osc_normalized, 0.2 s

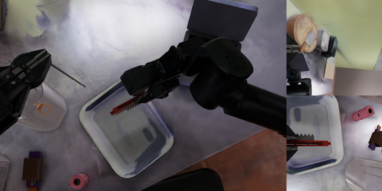R 377 -16 125, -13 51 -85, 97 23 0, 12. L 392 133 502, 50 -83 -25, -86 -51 0, 2. Camera 206 25 1006, 19 -5 -98, -26 -97 0

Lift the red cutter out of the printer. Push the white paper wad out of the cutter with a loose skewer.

[-0.006, 0.059, -0.050, 0.009, 0.002, 0.051, 1.00, -0.064, -0.013, -0.114, -0.012, 0.003, -0.050, 1.00]
